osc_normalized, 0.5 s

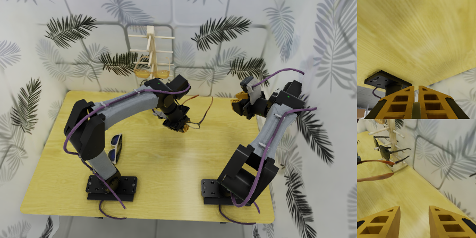R 265 -239 263, 63 64 -44, 73 -68 5, 26. L 198 -58 149, -11 -43 -90, 84 -52 14, 0. Camera -195 -49 871, 52 2 -86, 4 -100 0

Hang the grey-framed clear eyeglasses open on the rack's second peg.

[-0.201, 0.304, -0.141, 0.055, -0.197, 0.301, 0.43, 0.040, 0.428, 0.113, -0.095, -0.074, 0.051, 1.00]
